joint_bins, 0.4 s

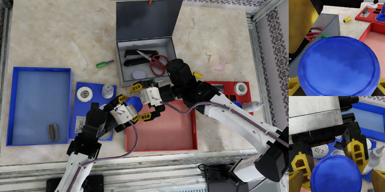R joints 39 109 80 -21 -52 -49, 276 92 162, -19 86 -48, 96 27 10, 79. L joints -18 72 18 31 34 19, 273 104 119, 52 -78 -34, -85 -52 -10, 56. Camera 153 202 860, 20 -19 -96, -5 -98 19

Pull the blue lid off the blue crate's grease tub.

128 129 129 126 127 126 102 129 129 128 127 129 128 42
